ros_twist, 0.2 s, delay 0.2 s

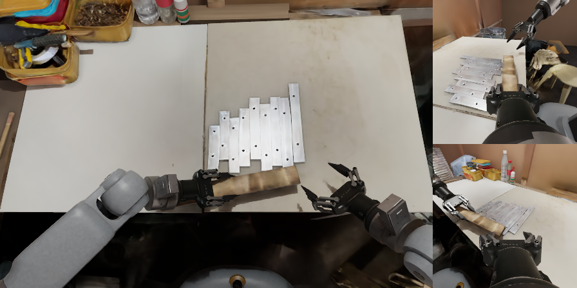R 450 -192 97, 60 48 -65, 63 -78 1, 87. L 429 4 48, 17 -80 -57, -98 -20 -1, 46. Camera 303 5 862, 28 6 -96, 2 -100 -6

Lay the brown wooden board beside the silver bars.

right_twist: {linear: {x: -0.060, y: 0.046, z: -0.015}, angular: {x: -0.07, y: 0.07, z: -0.34}}
right_gripper: {position: 0.093}
left_twist: {linear: {x: -0.015, y: -0.110, z: -0.032}, angular: {x: 0.01, y: 0.01, z: -0.33}}
left_gripper: {position: 0.001}
